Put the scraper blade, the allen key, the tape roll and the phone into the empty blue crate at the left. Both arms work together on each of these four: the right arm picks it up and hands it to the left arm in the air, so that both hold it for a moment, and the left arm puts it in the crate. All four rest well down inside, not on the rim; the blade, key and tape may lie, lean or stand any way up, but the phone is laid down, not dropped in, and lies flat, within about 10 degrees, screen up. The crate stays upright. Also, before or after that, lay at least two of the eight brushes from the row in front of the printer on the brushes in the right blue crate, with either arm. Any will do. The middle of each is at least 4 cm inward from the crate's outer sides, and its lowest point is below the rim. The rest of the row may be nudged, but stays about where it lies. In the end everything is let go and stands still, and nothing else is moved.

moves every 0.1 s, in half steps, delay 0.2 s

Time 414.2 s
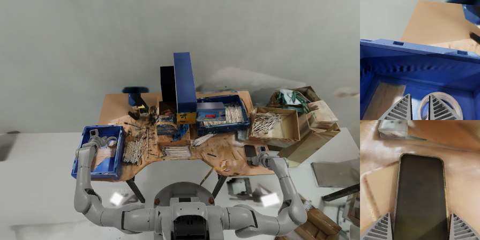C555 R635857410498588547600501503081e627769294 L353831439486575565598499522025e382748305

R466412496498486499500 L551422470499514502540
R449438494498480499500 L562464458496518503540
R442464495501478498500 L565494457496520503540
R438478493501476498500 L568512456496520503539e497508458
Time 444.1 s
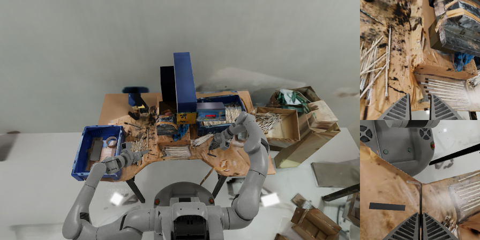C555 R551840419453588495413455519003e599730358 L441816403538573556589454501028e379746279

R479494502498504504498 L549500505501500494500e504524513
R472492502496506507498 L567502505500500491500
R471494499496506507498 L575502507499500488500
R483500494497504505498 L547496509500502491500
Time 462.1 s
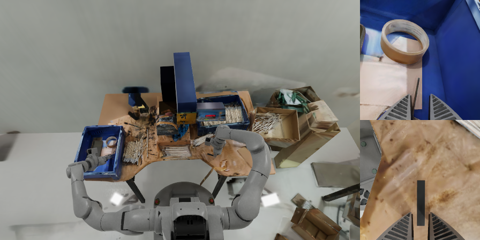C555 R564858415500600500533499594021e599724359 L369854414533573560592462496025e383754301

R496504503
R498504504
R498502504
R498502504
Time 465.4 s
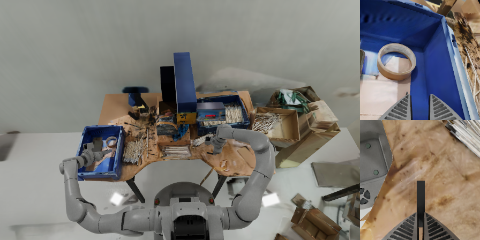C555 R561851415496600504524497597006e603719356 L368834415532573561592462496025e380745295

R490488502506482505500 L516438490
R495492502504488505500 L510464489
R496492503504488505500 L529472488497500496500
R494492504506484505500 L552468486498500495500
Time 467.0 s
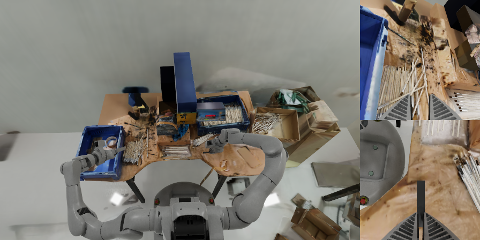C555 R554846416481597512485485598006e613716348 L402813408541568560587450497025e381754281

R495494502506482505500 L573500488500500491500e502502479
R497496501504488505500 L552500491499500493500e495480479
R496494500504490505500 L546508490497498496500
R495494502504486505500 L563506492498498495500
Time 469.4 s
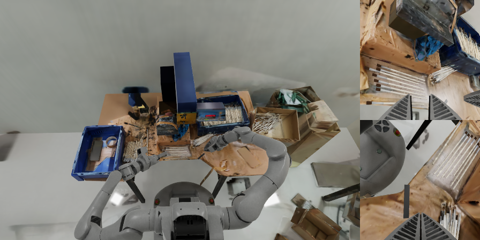C555 R543840418455588512439459569000e617722344 L474821403555559559573432499025e385763281

R489496499506480505500 L571506510502498492500
R493498496503486504500 L546498510501498494500
R493498496503488504500 L546498510501498494500
R490496497504484505500e496520503 L562506507501498494500
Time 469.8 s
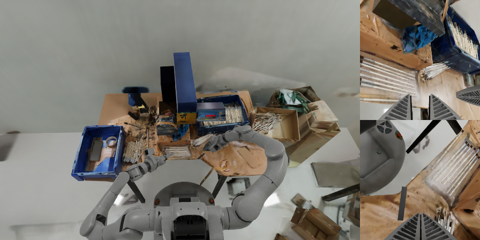C555 R541839419451587511435456561000e616724345 L485823403557557559571430500025e387769284

R490496497506482505500e495522506 L572504508502498492500
R499504493503488504500 L549498509501498494500
R496502494503488504500 L550498508501498494500
R490496497504484505500 L563506508501498494500
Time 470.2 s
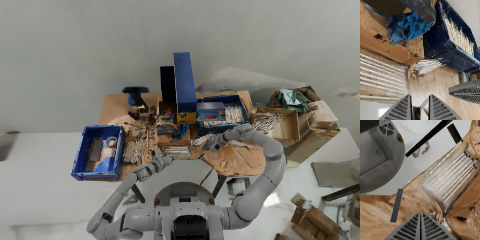C555 R539838419447585508430451552000e615727347 L497825404559555559568427500025e392777289

R490496497504482505500 L575506507500498491500
R493500496503486504500 L549500509501498494500
R494500495503486504500 L545502509501498494500
R494500495504486502500 L550508508498498495500
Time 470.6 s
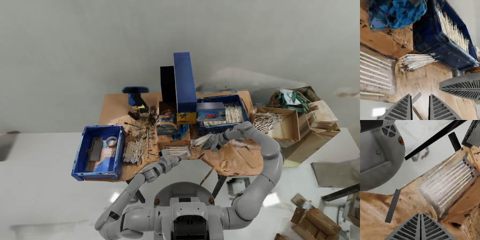C555 R537837419444582506427447544000e613730349 L509827404561553559566425499025e398784292

R494500495504488502500 L551506506498498495500
R493500496503488504500 L541502508e536530505
R496500495501490503500 L531504505500498496500e531526500
R498502495 L523504498
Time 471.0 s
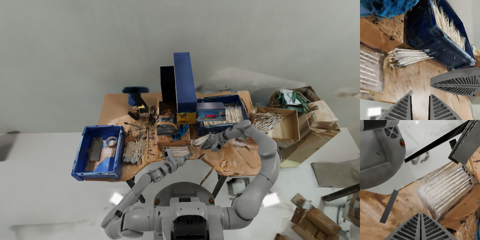C555 R536836419441581504425444536000e610732351 L518828405561551560564423500025e404789294

R498500495502492501500 L520506497
R497498496504490502500 L520506497
R496500495503492504500 L518504500499498497500
R496500495501492503500 L514504503
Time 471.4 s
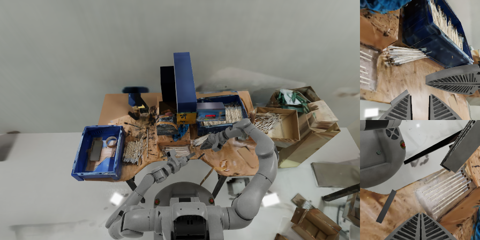C555 R535836419440580502424443531000e608733352 L522829404562551560563422500025e407792294

R498502495500492500500 L513504502
R498502495502492501500 L513504502
R498500495502494501500 L512502504
R500500496502494501500 L510502503499500497500
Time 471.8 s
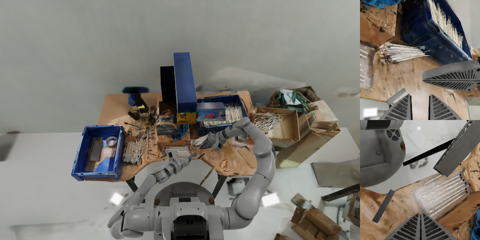C555 R534836419439579500424441526000e606735353 L525829404562550560562422500025e409793295

L506502501
R500502496 L504502500
R502502496 L503502499
R502502496
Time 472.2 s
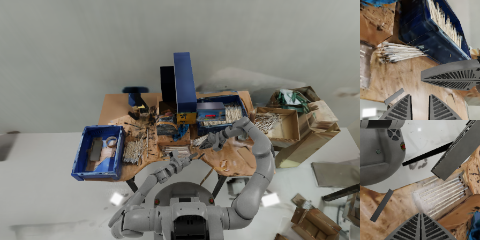C555 R534835419438579500424440524000e606736354 L526830405563550560562422500025e410793295

R502502496
R502500496
R502500496
R502500496
R502500496
R502500496
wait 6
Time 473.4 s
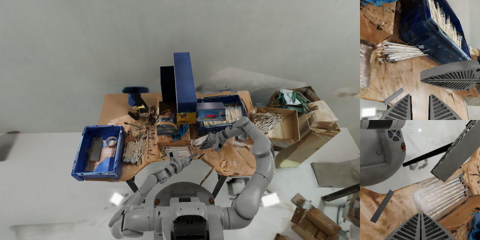C555 R534836419438579499423440524000e606735354 L526830405563550560562421500025e410793295

R505508498495512488522 L493498492
R510516498492522476522 L484496483
R516516504492526471514 L467492472
R516510508494528472500 L460492464
R517514506493528470500 L459494457
R516514504493528470500 L460496455
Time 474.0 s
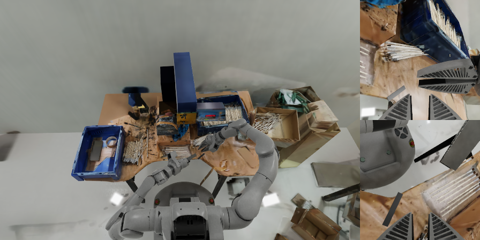C555 R535839418452587502419455538021e608728353 L522828401563549560561421501025e407791291

R514516503493526470500 L465498462
R517518502492526471500 L473500468
R516520499492528471500e468492522 L487500482
R517522497491528469500e460498525 L495502493
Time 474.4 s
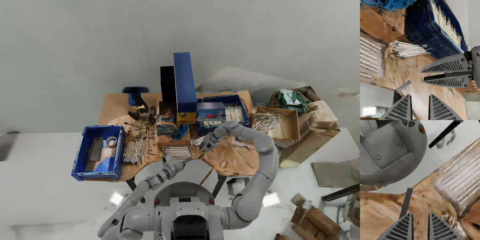C555 R538842418473596504422476558021e605721355 L514827394563549560561421501025e400786283

R511524497490528470500
R512532495490526470500
R508522497496516482500
R503520499499506493500
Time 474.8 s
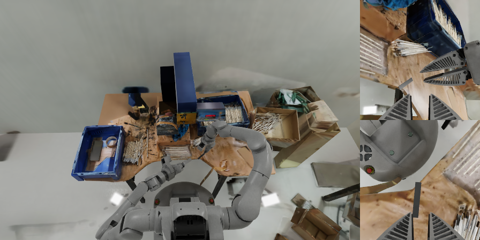C555 R542847418495600501432496573021e598720359 L514827393563550560561421501025e399785282

R504520497
R503522499499504497500
R504518500
R503516499
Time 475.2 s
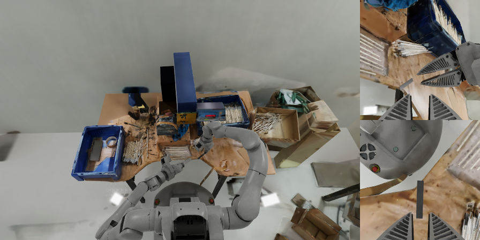C555 R542849418498600501433498574021e593722361 L514827393563550560562421501025e399785282

R503514499499504497500
R503516499
R503516499
R503512499
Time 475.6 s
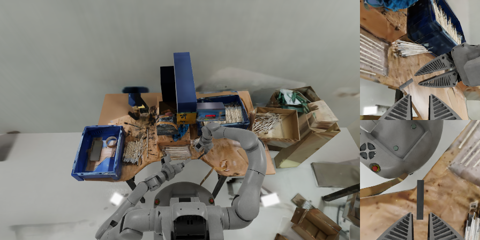C555 R542852418500600501434499575021e592724362 L514827393563550560562421501025e399785282

R500506500
hold
hold
hold
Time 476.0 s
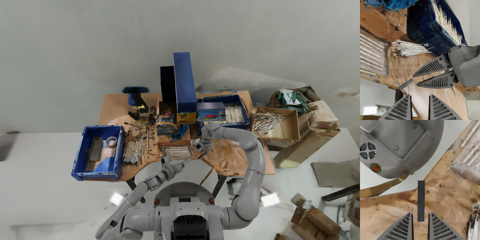C555 R542853417500600500434500575021e592724362 L514827393563550560562421501025e399785282

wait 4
R502508501
R500514500
R501518498
R501516498
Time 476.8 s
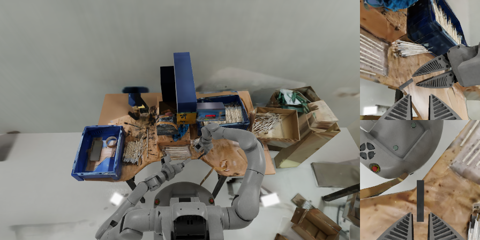C555 R542855418500600500435500576021e591725362 L514827393563550560562421501025e399785282

R503512499
R503510499
R503510499
R503510499
